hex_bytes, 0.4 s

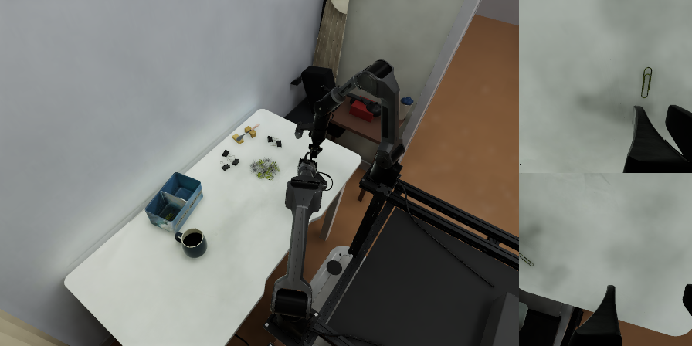R 236 997 955, -2 100 -3, 29 4 96, 69. L 167 1087 744, 0 100 -2, 45 -2 -89, 25. Camera 1120, 0 77 64, 100 0 0

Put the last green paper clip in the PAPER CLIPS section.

8008008008008008004C0803804801800800800BCE
